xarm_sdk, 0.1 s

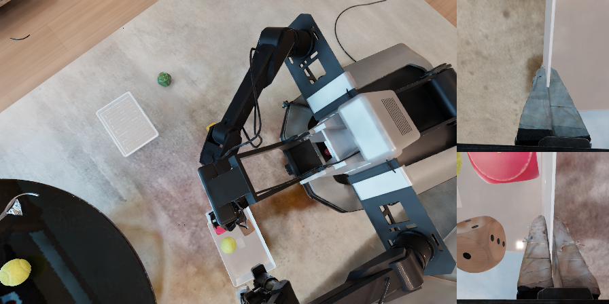R 311 58 79, 24 11 -96, 1 -99 -11, 2. L 322 307 84, 24 -10 -97, 1 -99 11, 2. Camera 310 30 1159, -8 -18 -98, -91 41 0
right.set_servo_cartesian([310.5, 57.9, 78.6, -173.6, -14.1, -1.1])
right.set_gripper_position(17)
left.set_servo_cartesian([322.0, 306.8, 83.9, 173.8, -13.6, 2.0])
left.set_gripper_position(15)

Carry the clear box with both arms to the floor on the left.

right.set_servo_cartesian([311.8, 61.9, 64.6, -173.4, -14.3, -1.1])
right.set_gripper_position(0)
left.set_servo_cartesian([324.1, 310.6, 71.0, 173.9, -14.3, 1.8])
left.set_gripper_position(0)
